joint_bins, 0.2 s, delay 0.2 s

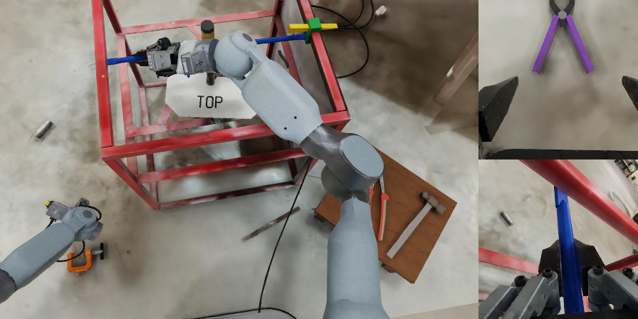R joints 18 73 -44 52 21 11 -41, 733 134 563, 36 85 -39, 70 3 71, 13. L joints 11 -35 73 -76 -140 -21 -46, 451 486 74, 28 42 -86, 83 -55 1, 91. Camera 170 -26 1297, 32 -9 -94, -14 -99 5

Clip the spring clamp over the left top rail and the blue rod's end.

128 128 128 128 128 128 128 0 128 128 128 128 128 128 128 230
